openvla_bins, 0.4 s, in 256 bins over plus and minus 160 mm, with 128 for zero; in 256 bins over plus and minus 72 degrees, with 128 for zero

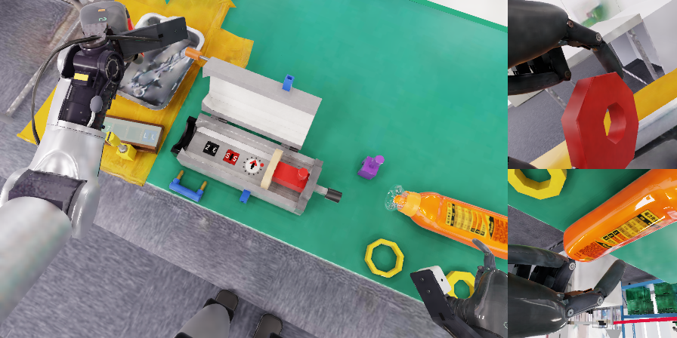R 389 181 624, -1 -38 93, 68 -68 -27, 98, tips 44 67 148, 60 164 151, 32 95 72, 10 104 72, -13 111 70. L -272 -290 722, -12 3 99, 32 95 1, 74, tips 48 -104 136, 49 -162 153, 18 -97 70, -3 -104 71, -18 -108 68. Camera 759, 0 -28 -96

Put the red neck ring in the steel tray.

128 128 128 128 128 128 255 128 128 128 128 128 128 128 128 128 128 128 128 128 128 128 123 126 179 130 127 122 178 128 128 128 128 128 128 128 128 128 128 128 128 128 128 128
